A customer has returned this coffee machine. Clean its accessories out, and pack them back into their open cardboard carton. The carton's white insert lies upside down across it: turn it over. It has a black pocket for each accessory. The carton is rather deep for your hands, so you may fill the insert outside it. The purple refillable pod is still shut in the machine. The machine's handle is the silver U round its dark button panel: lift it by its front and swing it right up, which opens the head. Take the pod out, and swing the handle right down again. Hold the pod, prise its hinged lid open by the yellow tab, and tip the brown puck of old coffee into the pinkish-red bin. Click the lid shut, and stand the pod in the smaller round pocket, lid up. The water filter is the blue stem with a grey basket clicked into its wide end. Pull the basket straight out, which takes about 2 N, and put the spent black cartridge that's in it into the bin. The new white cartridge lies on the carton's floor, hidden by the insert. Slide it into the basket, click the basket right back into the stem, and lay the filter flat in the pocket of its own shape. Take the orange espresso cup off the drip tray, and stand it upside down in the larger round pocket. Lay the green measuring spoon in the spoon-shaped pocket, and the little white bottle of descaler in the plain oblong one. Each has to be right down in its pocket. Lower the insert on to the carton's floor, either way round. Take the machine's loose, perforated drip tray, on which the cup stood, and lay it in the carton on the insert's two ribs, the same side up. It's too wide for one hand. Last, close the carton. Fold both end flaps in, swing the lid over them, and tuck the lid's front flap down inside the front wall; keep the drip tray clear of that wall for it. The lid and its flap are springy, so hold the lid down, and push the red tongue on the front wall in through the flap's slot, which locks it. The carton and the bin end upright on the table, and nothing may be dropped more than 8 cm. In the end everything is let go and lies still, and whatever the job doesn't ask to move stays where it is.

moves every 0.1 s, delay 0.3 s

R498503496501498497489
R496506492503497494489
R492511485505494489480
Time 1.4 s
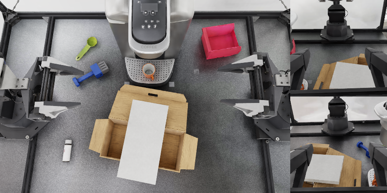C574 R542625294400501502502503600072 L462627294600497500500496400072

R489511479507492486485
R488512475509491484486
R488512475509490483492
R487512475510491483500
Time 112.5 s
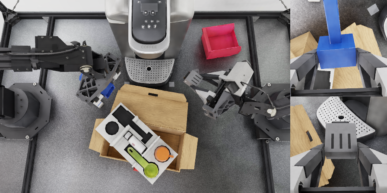C574 R535661311429547553562507578038 L468670306503600499556499583045

R517508527501510499490 L494527519500501502490
R520510529501511499490 L501533520500504502490
R525510536501514500490 L503540524500504503490
R527511538501516499490 L501540518499503504490
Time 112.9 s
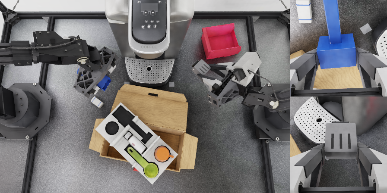C574 R542663321434546560571510570038 L464677314505600500556497583045

R527511537501516499490 L499538510499504505490
R525511534501515498490 L498535505499505505490
R525512534501516497490 L496532502499504504490
R526514535501517497490 L495529501499502504490
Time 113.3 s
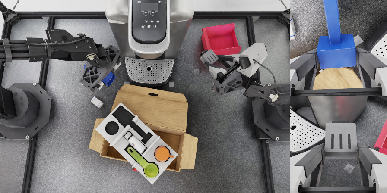C574 R551665333445545571582512556038 L467687321504600500560497580045

R524513531500515497490 L494525500499501504490
R524514531500515496490 L493524500499500504490
R525515532500516495490 L493524500499500503490
R523515528500515495490 L493523499499500503490
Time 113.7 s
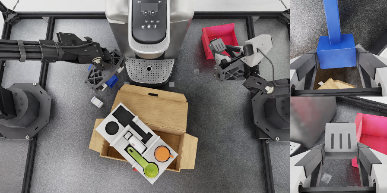C574 R559668344460545580591512540038 L467694321503600500563498577045

R519521525497513493490 L493517499499500503490
R515528523493511491490 L493513499499500503490
R510524518494508492490 L492511499499500503490
R505516513489504494490 L493510499499500503490
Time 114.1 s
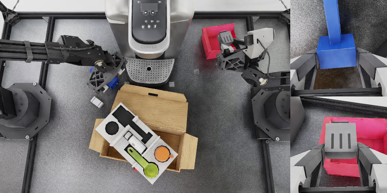C574 R567674353476548584597507524038 L468698321503600500563498577045

R500511509484501495490 L493510499499500504490
R500509509480502496490 L493510499499500504515
R499507509479502497490 L494507500499500503515
R498506507478503499490 L496504500500500502511
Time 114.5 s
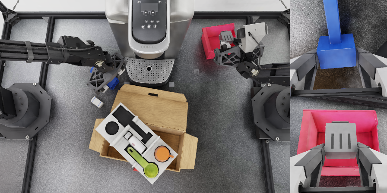C574 R569681357485561578598500518038 L467699321502600500563499577045

R498504507478503500490 L497502500
R498503506478504500490 L498502500
R497502506478504500490 L499501499
R497503505478504499490 L501491500
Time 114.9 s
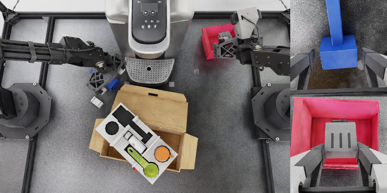C574 R570684358490580559598498519038 L466701321500600499564500577059

R497503505478504499490 L500482500
R498502504479504498490 L499468497498499497495
R498501504479503498490 L500457496497500494495
R498500504485502499490 L501464497498500494500
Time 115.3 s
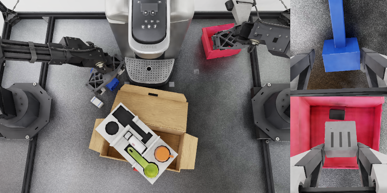C574 R570685359495593536598499518038 L464700321497600498564503577059

R498499504485502499490 L494477491494500490492
R498498504483502498490 L486486483490500486493
R499499504481502498490 L479491478489498484495
R499498505483502498490 L480493479491497484500
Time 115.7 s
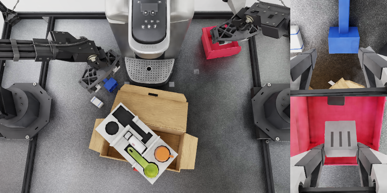C574 R569686358498599515599499517038 L463690318503600493564503576051

R499498505488501499490 L486495483493498487500
R498498505492501500490 L489500487494497490500
R498499505495501501490 L490503489495496492500
R498499506496501501490 L492504490496496493500
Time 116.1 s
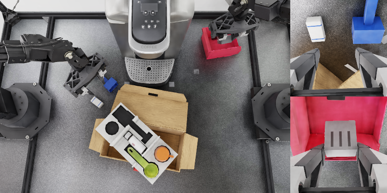C574 R570685358503600494599498516038 L455687311520596482564501577047

R499499506 L494504492497497494500
R499499506498500501490 L496502495497498495500
R499500505 L498504497497498496500
R499500505 L498505498497497497500
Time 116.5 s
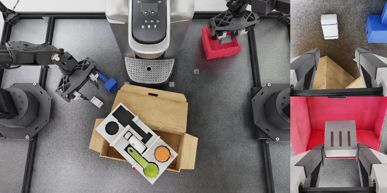C574 R569685358503599489599499515038 L451689307528593477562500579047

R499500506 L498507498498497498500
R498499506 L498507498498498499500
R499499504 L499506498
R500500503 L500504499
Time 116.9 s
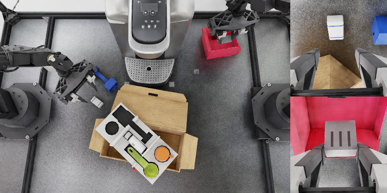C574 R569685358503599487599499516038 L450690306532591475560500580047

L501503500
L501502500
hold
hold
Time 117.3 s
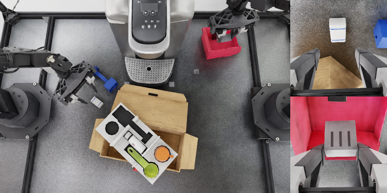C574 R569685359503599487599499516038 L450692306533591475559501580047

R500494500504500499490 L501511500
R500489500507500498490 L502520500499500500500
R498477499513499496490 L501523500
R496471495517497495490 L501522500
R492468489519494495490 L501519501
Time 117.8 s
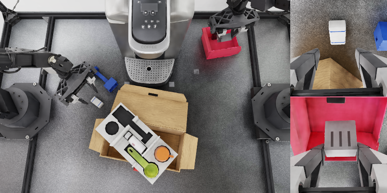C574 R570684360503599490599498515038 L450695306533591474560501580047

R490469486520493496490 L500518500
R487471482520491497490 L499512500
R485474480520490497490 L499505499
R482478477519489498490
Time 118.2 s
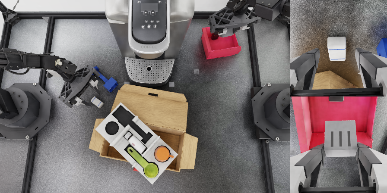C574 R567673359509599513598489517038 L451702306533591474560501580047

R480480476519488499490
R480482475519487500490
R479484475519487501490
R478486474518486502490 L499501500500500500465
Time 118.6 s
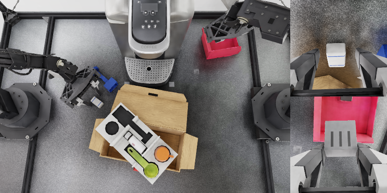C574 R560665352507593536595483525038 L451703306533591474559501580047

R478488474518486503490 L500500500500500500465
R476488474517486504490 L500500500500500500479
R476489474517486505490 L500500500500500500489
R476490473517485506490 L500500500500500500489
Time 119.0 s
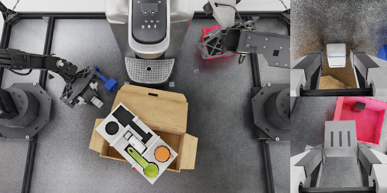C574 R552659343497583556591479535038 L451703306533591474559501581024

R475490472517485507490 L500500500500500500489
R474491471516485509490
R474492471515485509490
R473493470514485510490 L500490500
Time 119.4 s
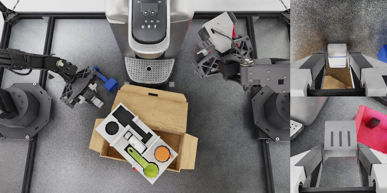C574 R543655334481570569587479545038 L451703306533591474559501581024

R472494469514485510490 L500481500
R482498480510489506490 L500483500
R482499479509489506490 L506475500500501499490
R478498477509489509490 L511465500
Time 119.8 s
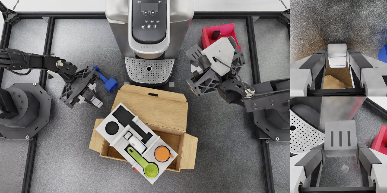C574 R533651323460554574581483556038 L450701305532591473559503581024

R482499479508490506490 L512470501
R483499478507490506490 L516470498500503499490
R483500479506491507490 L521465496499503500490
R481500476506490508490 L523461495499503501490
